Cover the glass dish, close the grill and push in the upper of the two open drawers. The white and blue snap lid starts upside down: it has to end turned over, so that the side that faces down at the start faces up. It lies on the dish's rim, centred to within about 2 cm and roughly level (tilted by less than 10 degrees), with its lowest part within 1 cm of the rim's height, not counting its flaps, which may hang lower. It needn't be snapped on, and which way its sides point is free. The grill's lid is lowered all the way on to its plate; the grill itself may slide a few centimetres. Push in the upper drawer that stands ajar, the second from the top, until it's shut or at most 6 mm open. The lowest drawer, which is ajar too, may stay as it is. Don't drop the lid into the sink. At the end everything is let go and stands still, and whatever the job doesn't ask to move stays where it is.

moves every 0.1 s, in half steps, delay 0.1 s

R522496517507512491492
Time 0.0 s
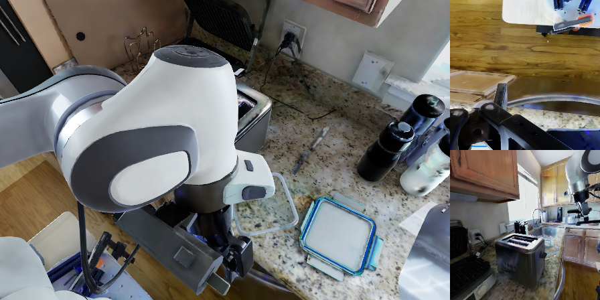C555 R492628281500595470420518558088e392555236

R543492535514526484492
R554490543516530482486
R554492541514530484492
R552490542516530482486
R551490540516530482492
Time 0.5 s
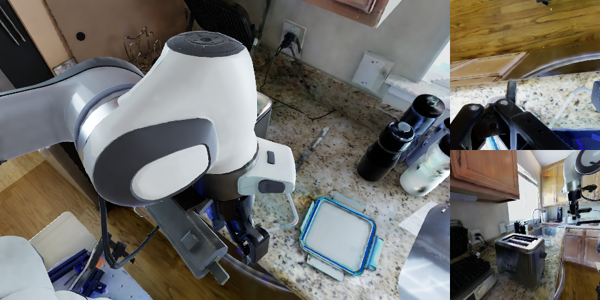C555 R503626290508598481439520576070e395552240

R551490540516528480486
R552492542516528482493
R552490542516530482487
R554490541514530482492
R532494526507518489492
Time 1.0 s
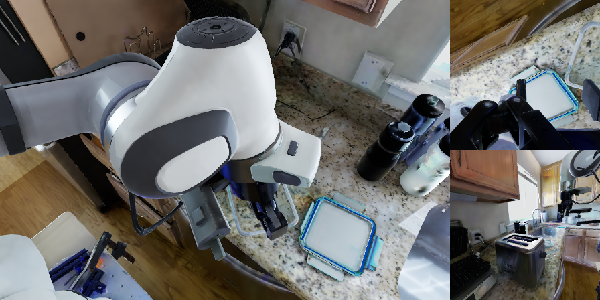C555 R516623300522597491465516592052e398550245

R525498523507514491490
R529492520511518489492
R534492526510518487495
R520500516505510493500
R516498512503508496491
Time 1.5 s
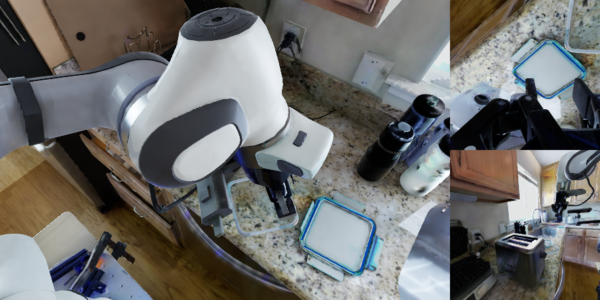C555 R524621306530595495481511598039e401548249

R515494510503510496491
R518496514503510494494
R517498510503508494500
R515498508503506496500
R513498506503506496500
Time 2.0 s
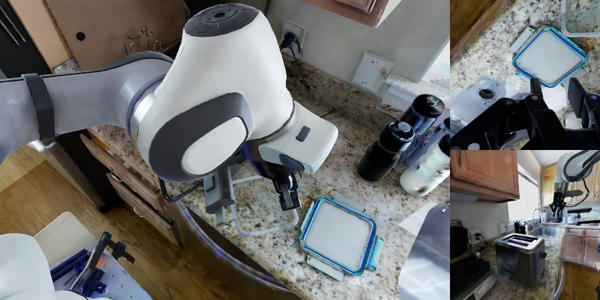C555 R527620309534594496489508599030e403548251

R513498510503508496500
R511498509501506496500
R506500503
hold
hold
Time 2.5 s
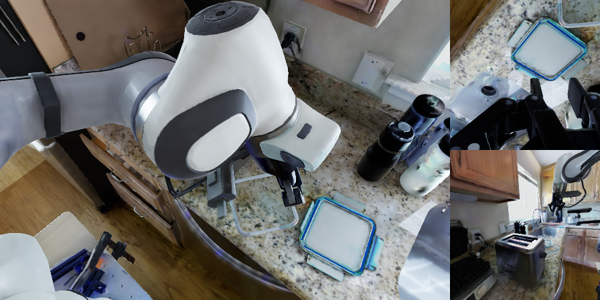C555 R530620311536593496493507600030e404547252

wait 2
R502502502502502500500e502500500
R503506506504508501500e508498503
R505514511509514505500e519496504
R510522517513520510500e533494508
R515526522518528512500e544492511
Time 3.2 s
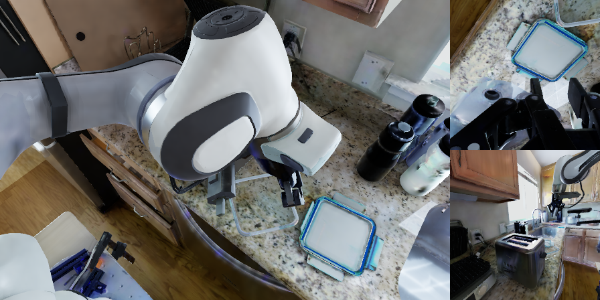C555 R530622312534594497501503600030e406547253

R515530524518534516500e548492514
R516536530518540516500e553494517
R518542530518546518500e559496523
R522548531519550520500e562498528
R522550531519554520500e565500534
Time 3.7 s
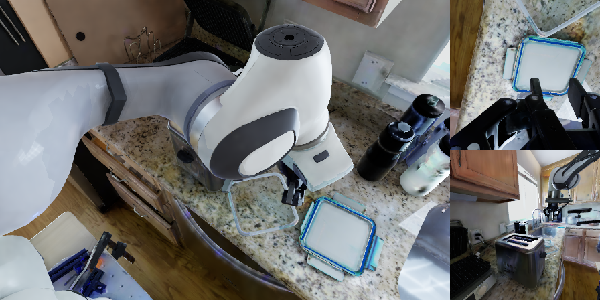C555 R535632318521598503538489592030e419545258

R526552531515558520500e566504540
R526554533511560521500e564506546
R528556533509562519500e563510552
R530556528506564517500e557514555
R527556525504564516500e551518554
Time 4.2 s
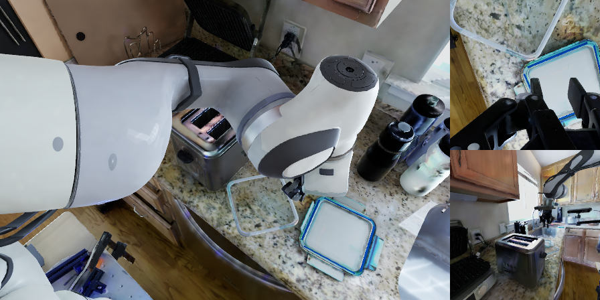C555 R541647325507600506582491556030e435547270

R529552524502564514500e548520558
R528550527500562512500e540524563
R527546525497560510500e534526564
R529542519497558506500e530526561
R530536514497554504500e523528555
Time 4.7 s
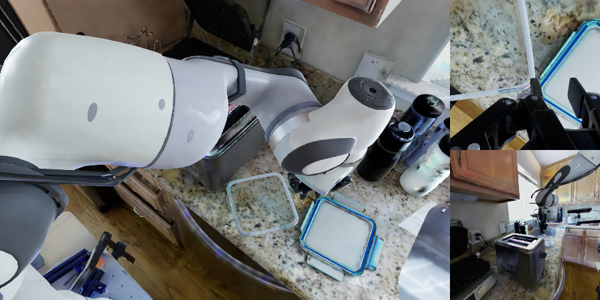C555 R548662330499600505600501501030e446552284

R523530521496548502500e517526552
R522526517494544501500e515526551
R522522513496538501500e512524545
R518514514498532500500e507520537
R514510512498524500500e506518530
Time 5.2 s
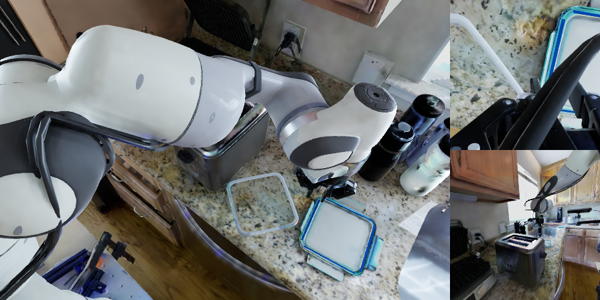C555 R554669334499600501592501461030e450559296

R509506509498518498500e501512522
R503502510500510500500e500506512
Re499502504
hold
hold
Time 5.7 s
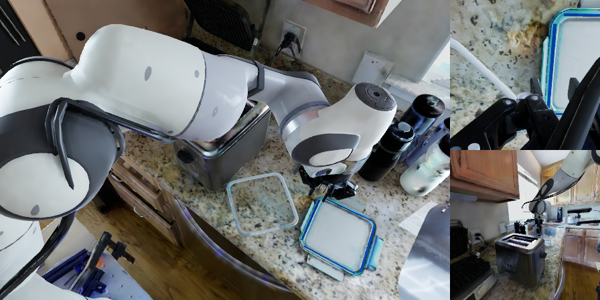C555 R556671335500600500587500451030e451561300

hold
hold
hold
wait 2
R500522500
R502546500
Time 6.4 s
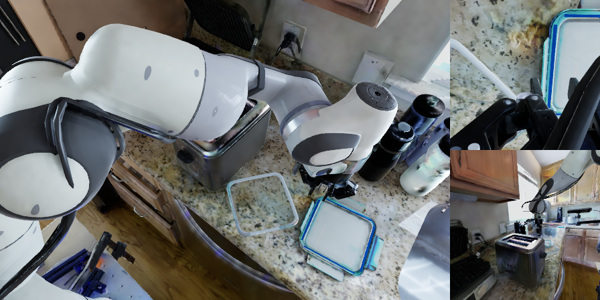C555 R556671336500600500587501451030e451562301

R504564501
R504564503
R502550504
R500542502
R500534502
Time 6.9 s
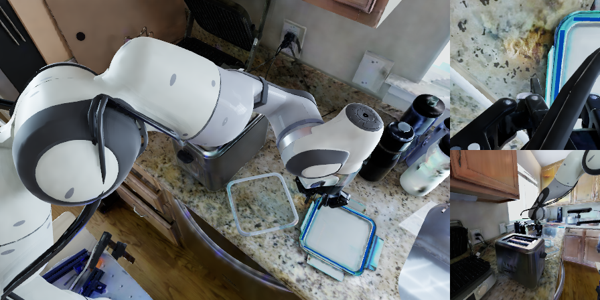C555 R556685336499600500587500451030e454566306

R500520502
R502516500
R502516500
R500520502
R500518502
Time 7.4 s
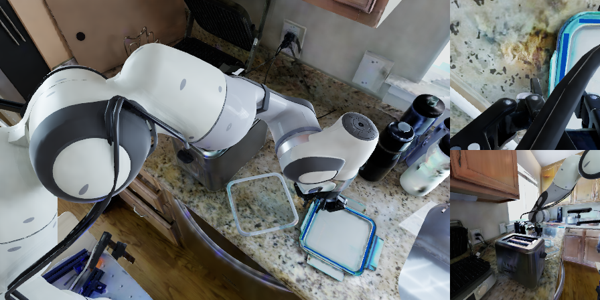C555 R557691336499600500587501451030e456569307

R500514502
R502514500
R502516502
R500510502
R500504502500500498471
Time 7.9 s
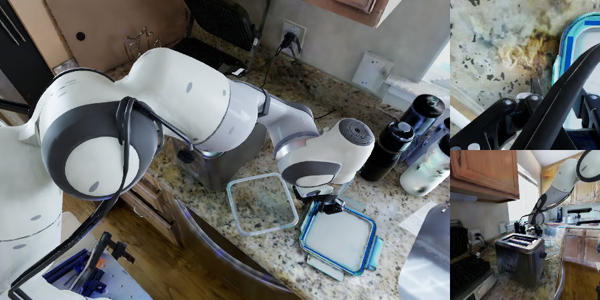C555 R557694336499600500587500451030e457570309

R500500502500500500471
R498500500500500500474
R498500500500500500484
R500500500500500500494
hold
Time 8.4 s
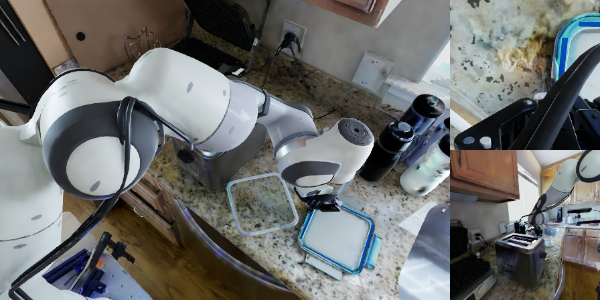C555 R557694336500600500587500451002e457571309

hold
hold
hold
hold
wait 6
R515460492
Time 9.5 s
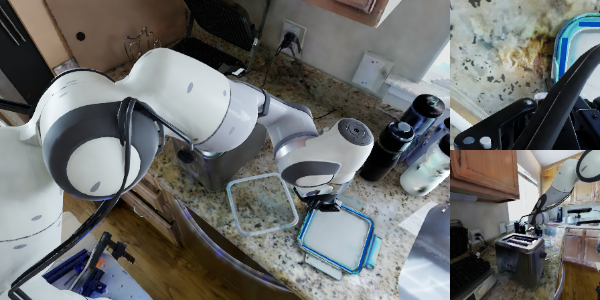C555 R557694336500600500587500451002e457570308

R528420484
R544388478
R541392477
R543408476
R544408480
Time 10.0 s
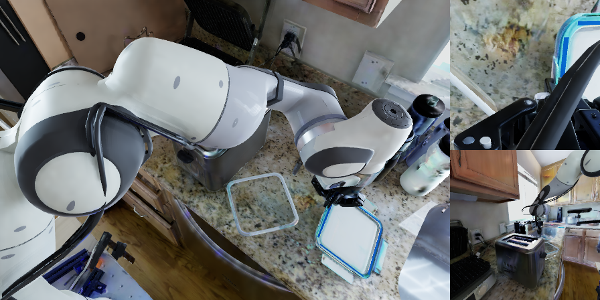C555 R564675331499600500587501451002e457566303

R542398481
R538396479
R534398482
R532400484
R529396488
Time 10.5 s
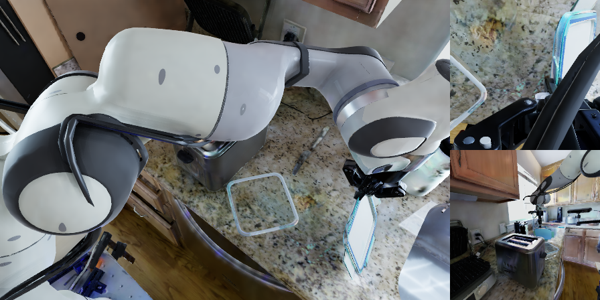C555 R574650326499600500587500451002e459565298

R525394489
R517392494
R514392496
R508434499500452498498
R504478501500404498498
